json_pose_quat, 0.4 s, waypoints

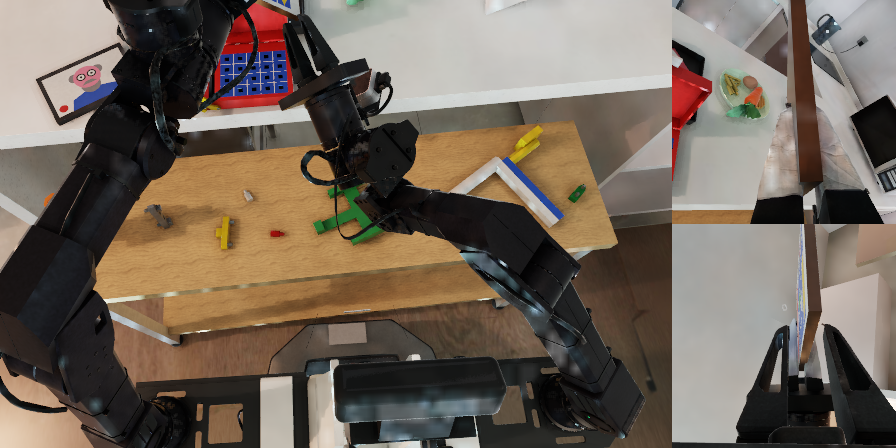R 433 72 279, 79 34 50, 14 71 -69, 23. L 468 143 347, 97 -23 -5, -13 -70 70, 8. Camera 6 55 705, 38 -3 -93, -6 -100 0
{"right": {"position": [0.433, 0.072, 0.279], "rotation": [0.837, -0.309, 0.392, -0.226], "gripper": 0.023}, "left": {"position": [0.468, 0.143, 0.347], "rotation": [0.335, 0.697, 0.198, 0.602], "gripper": 0.008}}

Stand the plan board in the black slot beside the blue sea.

{"right": {"position": [0.424, -0.040, 0.193], "rotation": [0.708, -0.504, 0.441, -0.225], "gripper": 0.042}, "left": {"position": [0.519, 0.195, 0.241], "rotation": [0.155, 0.773, 0.102, 0.607], "gripper": 0.000}}
